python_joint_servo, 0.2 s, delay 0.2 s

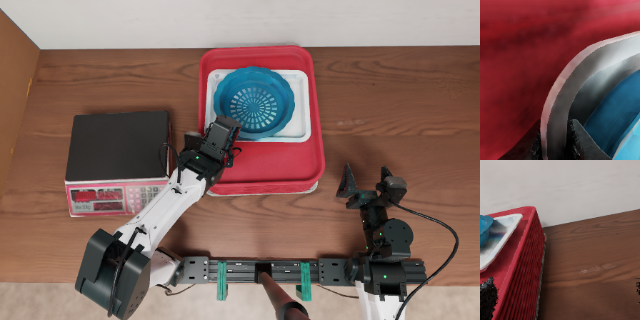R joints -1 1 2 -6 -3 10, 241 -249 190, 100 2 -10, 0 -99 -17, 90. L joints -30 83 53 -22 -13 -112, 349 106 147, 64 -8 -77, 77 -2 64, 7. Camera 32 45 916, 31 2 -95, 1 -100 -2
right.servo_j([-0.018, 0.013, 0.033, -0.110, -0.055, 0.178])
right.gripper.move(0.090)
left.servo_j([-0.521, 1.452, 0.921, -0.383, -0.224, -1.947])
left.gripper.move(0.007)

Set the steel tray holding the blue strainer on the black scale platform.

left.servo_j([-0.522, 1.410, 1.073, -0.548, -0.230, -1.950])
left.gripper.move(0.000)
